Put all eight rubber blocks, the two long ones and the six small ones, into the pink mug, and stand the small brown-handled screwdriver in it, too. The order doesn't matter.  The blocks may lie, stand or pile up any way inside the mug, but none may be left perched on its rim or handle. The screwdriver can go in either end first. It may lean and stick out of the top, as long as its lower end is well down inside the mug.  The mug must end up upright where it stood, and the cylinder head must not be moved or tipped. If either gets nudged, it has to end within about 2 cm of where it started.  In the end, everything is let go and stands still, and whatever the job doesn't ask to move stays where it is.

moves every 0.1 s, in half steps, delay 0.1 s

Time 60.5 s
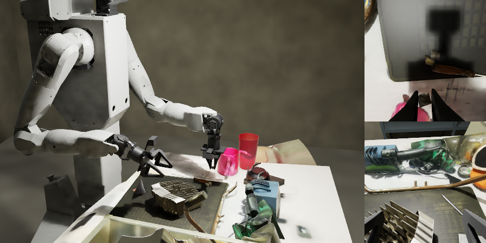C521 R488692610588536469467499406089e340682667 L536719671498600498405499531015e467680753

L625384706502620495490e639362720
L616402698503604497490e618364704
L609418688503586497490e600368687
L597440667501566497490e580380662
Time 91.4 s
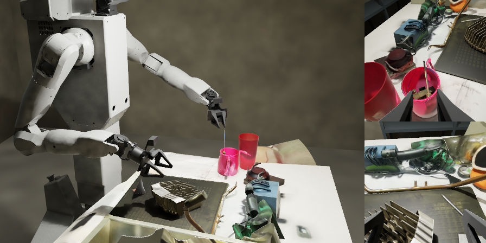C521 R488692610588536469467499406089e340682667 L550689723519538409402510483027e458642838

L497494503e494502502
L495502498
L495504498
L497502499
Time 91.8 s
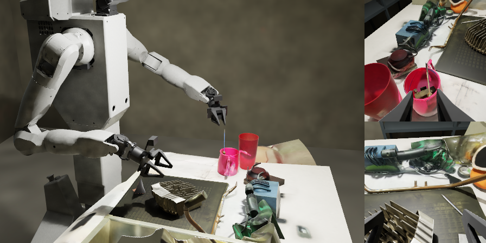C521 R488692610588536469467499406089e340682667 L550687724519538409402509483027e457640840

hold
hold
hold
hold
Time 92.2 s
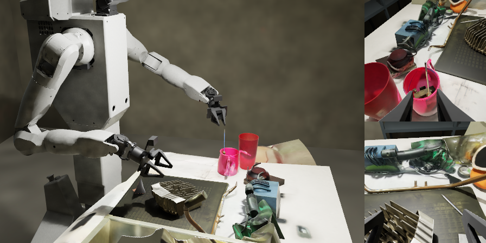C521 R488692610588536469467499406089e340682667 L550687724519538409402509483027e457640840

hold
hold
hold
hold
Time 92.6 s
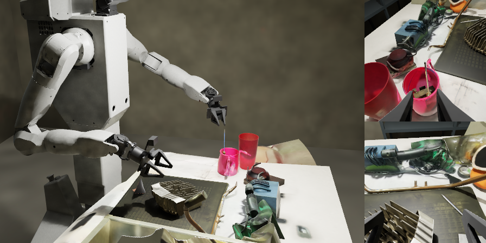C521 R488692610588536469467499406089e340682667 L550687724519538409402509483027e457640840

hold
hold
hold
hold
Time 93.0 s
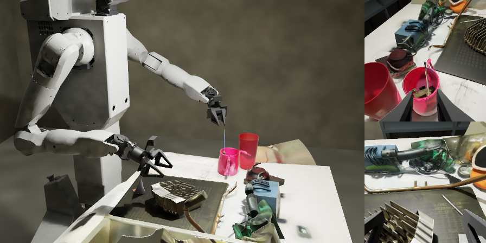C521 R488692610588536469467499406089e340682667 L550687724519538409402509483027e457640840

done
